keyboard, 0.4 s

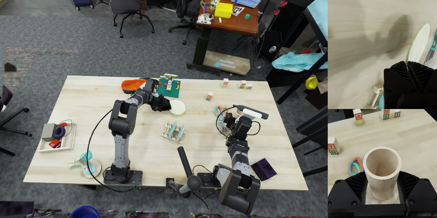R 430 853 491, 34 42 84, 93 0 -38, 52. L 47 939 594, 69 72 12, 71 -70 13, 5. Camera 1004, 2 85 53, 100 -2 0

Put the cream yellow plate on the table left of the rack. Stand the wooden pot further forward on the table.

R> a33 r2 w18 q6 x41 L> a46 r6 s4 x5
